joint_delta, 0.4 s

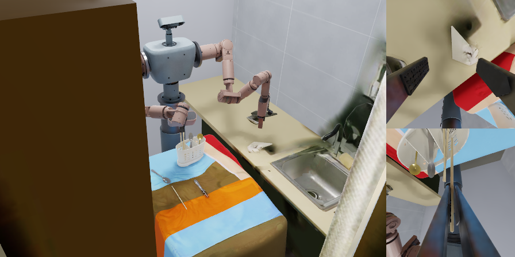R joints -23 93 59 -46 65 131 65, 354 -109 249, -59 22 -78, -35 -94 0, 4. L joints -129 -106 84 -104 26 139 -29, 432 419 155, 3 0 -100, 68 -73 2, 82. Camera 1804 -805 1334, -73 39 -56, 47 88 0

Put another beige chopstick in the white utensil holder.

R465495467555459432421496
